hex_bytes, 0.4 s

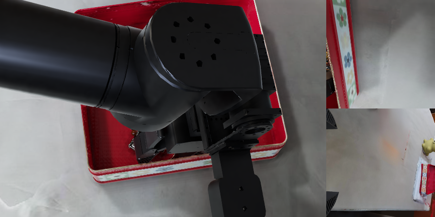R 449 544 228, -28 58 77, 93 -2 36, 94. L -1 694 169, -34 94 -6, -92 -35 -15, 49. Camera 718, 0 95 32, 100 0 0

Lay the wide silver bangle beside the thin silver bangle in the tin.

80080080080080080000071C8225CC7FD7F77FEA34
